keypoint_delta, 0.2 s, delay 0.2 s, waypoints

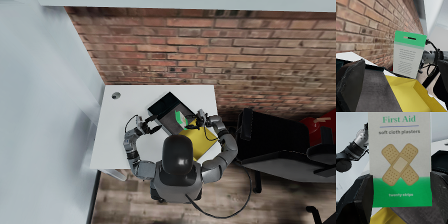R 96 942 424, -100 0 -4, -4 20 98, 58. L -60 907 414, 87 -24 42, 32 -37 -87, 80. Camera 1103, -1 89 46, 100 1 0

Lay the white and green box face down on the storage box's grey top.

R483502502503457523506459506 L523502525492482474515482481
